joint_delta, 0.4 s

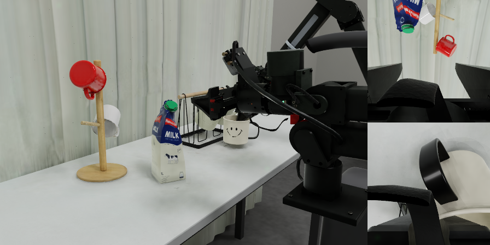R joints 9 117 63 -4 5 7, 455 -199 74, 54 1 -84, -1 100 0, 9. L joints -1 3 0 -1 -2 -1, 246 267 250, 100 2 -8, -3 100 -5, 84. Camera -189 845 374, 64 -73 -24, -75 -66 1

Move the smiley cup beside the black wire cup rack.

R517461484476509518491
